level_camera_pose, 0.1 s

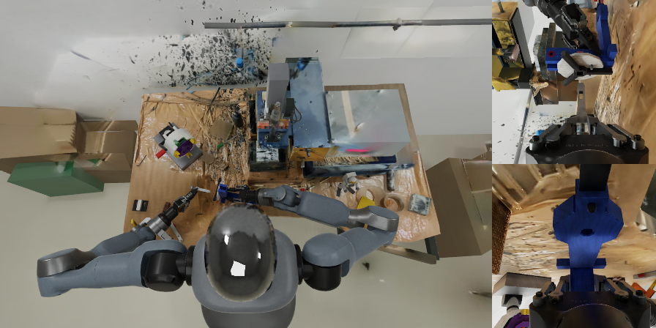R -108 1227 325, -85 49 19, -22 0 -98, 34. L -236 1195 334, 69 6 73, -2 100 -6, 16. Camera 1283, -1 93 36, 100 1 0
R473807331415549519478500402034 L441799334569506573498600494016

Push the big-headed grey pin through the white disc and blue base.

R473807331415549519478500402018 L442799335569503573499600497000
